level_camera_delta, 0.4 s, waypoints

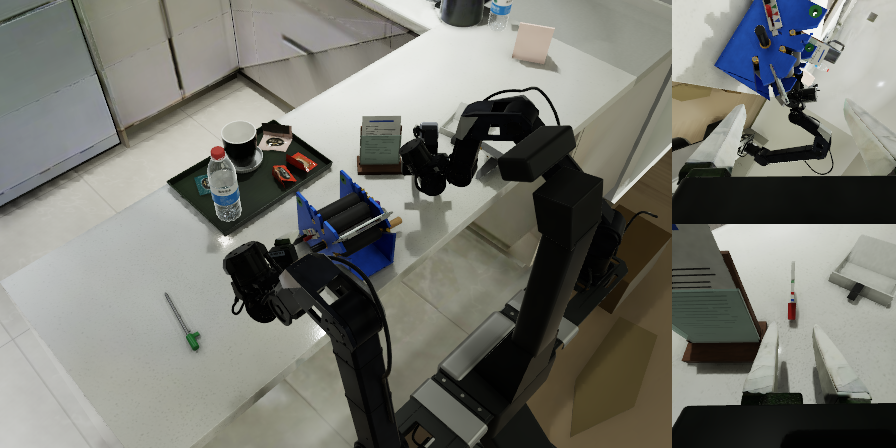R 210 1081 1186, -1 38 92, 100 -1 1, 33. L -68 949 741, 27 43 86, -28 -82 49, 96. Camera 1148, 0 75 66, 100 0 0

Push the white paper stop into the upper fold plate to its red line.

R498533550505506501501 L500500500500500500501
